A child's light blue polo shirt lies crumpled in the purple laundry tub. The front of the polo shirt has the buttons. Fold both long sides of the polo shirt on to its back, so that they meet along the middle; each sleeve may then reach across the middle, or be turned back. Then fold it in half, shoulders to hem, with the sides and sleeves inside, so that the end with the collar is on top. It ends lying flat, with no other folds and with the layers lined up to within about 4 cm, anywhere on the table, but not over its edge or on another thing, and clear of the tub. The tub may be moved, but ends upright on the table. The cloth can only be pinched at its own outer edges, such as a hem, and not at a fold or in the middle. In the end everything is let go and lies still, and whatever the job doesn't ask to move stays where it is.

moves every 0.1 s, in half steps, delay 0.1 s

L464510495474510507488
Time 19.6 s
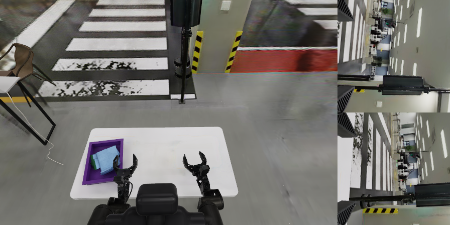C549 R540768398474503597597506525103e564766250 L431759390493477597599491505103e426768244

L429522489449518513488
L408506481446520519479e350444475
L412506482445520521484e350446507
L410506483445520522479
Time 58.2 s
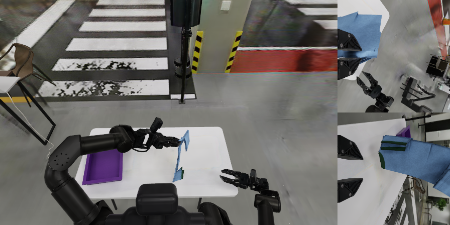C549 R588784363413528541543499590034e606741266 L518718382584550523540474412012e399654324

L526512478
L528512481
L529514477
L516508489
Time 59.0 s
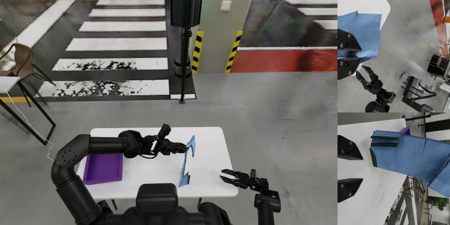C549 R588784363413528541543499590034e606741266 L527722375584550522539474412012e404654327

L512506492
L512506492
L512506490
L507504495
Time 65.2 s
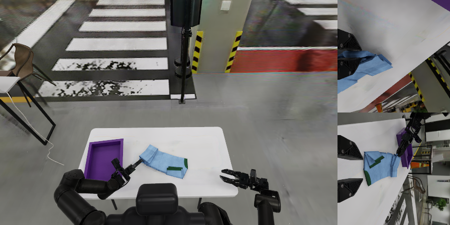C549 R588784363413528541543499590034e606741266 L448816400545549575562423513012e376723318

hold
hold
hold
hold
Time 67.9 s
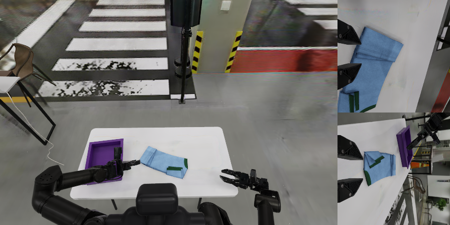C549 R588784363413528541543499590034e606741266 L446795388546572552589458480034e366698309

L505468497500542545500
L507468497502542545500
L508468499502544543500
L509470498502544543500
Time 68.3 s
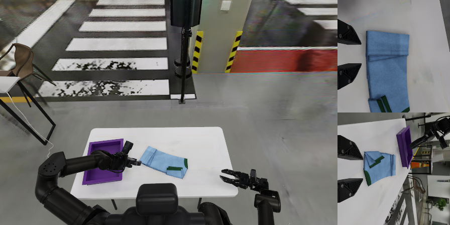C549 R588784363413528541543499590034e606741266 L448790386534586537586487451034e373686318

L504480503503524527500
L501490504502506509500
hold
hold
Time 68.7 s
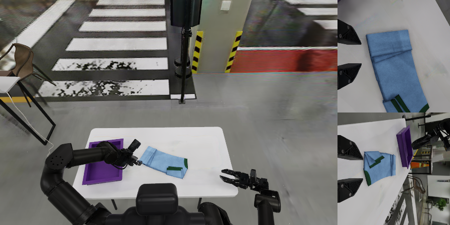C549 R588784363413528541543499590034e606741266 L449787386526591534579500439034e381678325

hold
L509524516488496498500
L521546532476492496500
L519548538478490498500
L517548538478490498500
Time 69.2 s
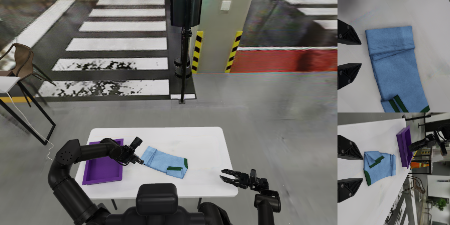C549 R588784363413528541543499590034e606741266 L452793390526593525581492442034e388680331

L520550536476490496500
L518546536478492496500
L508528524488494498500
L507524520490494500500
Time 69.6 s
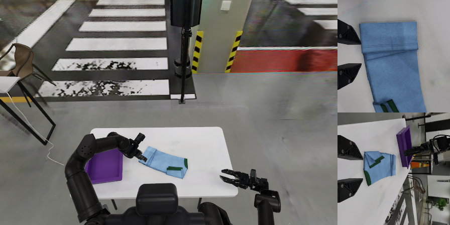C549 R588784363413528541543499590034e606741266 L456801396528595511584482449034e401686341

L509524516488496498500
L511524518490496498500
L505520515492496501500
L506518511492498499500
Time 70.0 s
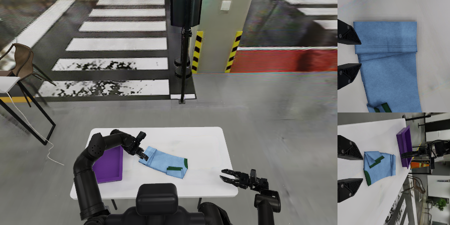C549 R588784363413528541543499590034e606741266 L458806399529596505585477453034e408690345

L504516509494496499500
L501514508496496501500
L503512507494498499500
L505514507494498499500
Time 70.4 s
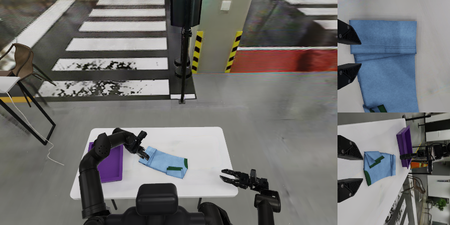C549 R588784363413528541543499590034e606741266 L459808401529596501586474456034e413694347

L501512506
L502506502
hold
hold
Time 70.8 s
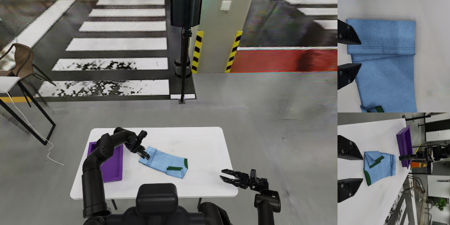C549 R588784363413528541543499590034e606741266 L459810402529596500586474457034e415696348

hold
L500508498503500496500
L500514498509498496500
L498514498509496496500
L503512496505498495500
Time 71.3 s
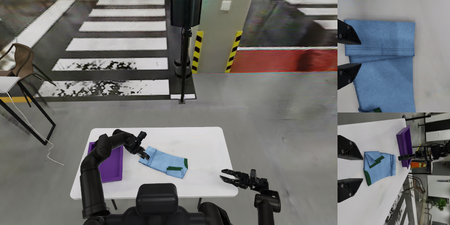C549 R588784363413528541543499590034e606741266 L459812402531595504586474457034e413696347

L504512501
L500514498
L500512500
L500514502
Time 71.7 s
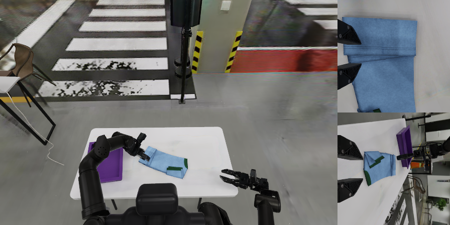C549 R588784363413528541543499590034e606741266 L460814401533594505586473457034e411698347

L500512502
L500514502
L500514502
L500514500
